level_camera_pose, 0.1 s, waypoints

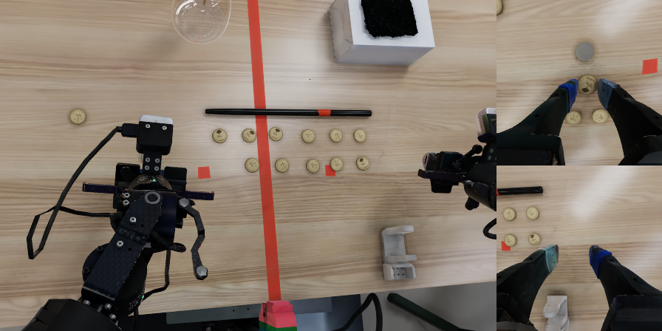R 452 608 166, 0 87 50, 100 0 0, 33. L 7 668 129, 0 92 40, 100 1 -3, 24. Camera 701, 22 95 22, 97 -23 0
R613652291500587550600500500033 L502667282500592540600501497024

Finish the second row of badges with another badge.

R613652292499587549600500501033 L521666286507591540599500484012
